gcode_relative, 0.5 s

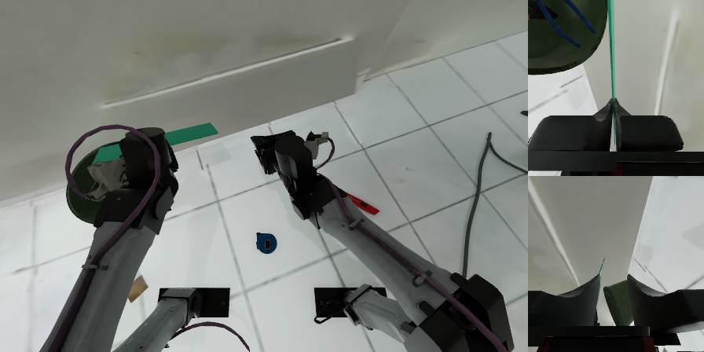R 416 37 204, 85 32 -43, -38 -21 -90, 44. L 390 285 241, 66 56 -50, 56 8 82, 2. Camera 135 18 696, 36 1 -93, 0 -100 -1

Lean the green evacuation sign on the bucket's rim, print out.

T1 G91 G1 X10.4 Y-47.2 Z7.7 A-13.0 B1.7 C2.1 S44.9
T2 G91 G1 X-4.8 Y66.3 Z25.1 A-7.1 B10.6 C1.1 S0.0
